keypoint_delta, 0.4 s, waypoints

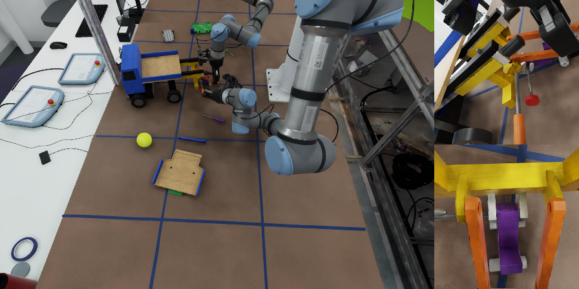R -16 964 1136, -8 99 11, -12 -12 99, 61. L -61 916 950, -63 52 58, 70 70 13, 13. Camera 998, 0 82 57, 100 0 0

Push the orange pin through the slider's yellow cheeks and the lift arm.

R500506502497495530504508451 L500500500492491499509509503
